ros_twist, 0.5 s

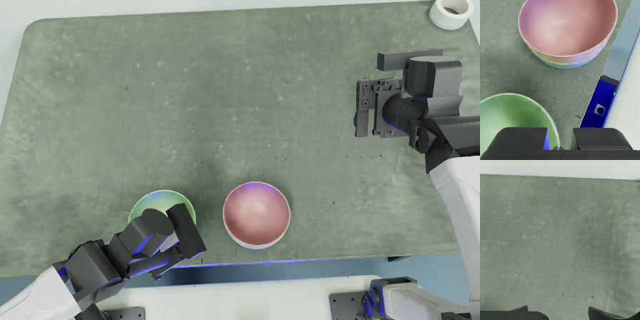R 334 -295 236, 71 2 -70, 3 -100 0, 73. L 137 124 90, 30 -47 -83, -91 -40 -10, 1. Camera -2 -14 862, 40 -2 -92, -7 -100 -1

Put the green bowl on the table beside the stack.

right_twist: {linear: {x: -0.084, y: 0.080, z: -0.045}, angular: {x: -0.04, y: 0.01, z: 0.57}}
right_gripper: {position: 0.038}
left_twist: {linear: {x: 0.000, y: 0.000, z: -0.008}, angular: {x: 0.00, y: 0.00, z: 0.00}}
left_gripper: {position: 0.027}
